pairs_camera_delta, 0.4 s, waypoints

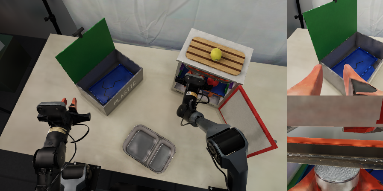R 241 -110 943, 30 -82 48, 95 27 -13, 43. L -258 23 715, -2 -67 75, 100 0 2, 26. Camera 970, 0 -43 -90

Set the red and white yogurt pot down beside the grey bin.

R: position x=-8 y=+23 z=-16 rotation rx=-0.1 ry=+0.1 rz=+0.2 grip=-5 | L: position x=+0 y=+0 z=+0 rotation rx=+0.1 ry=-0.1 rz=-0.2 grip=+1
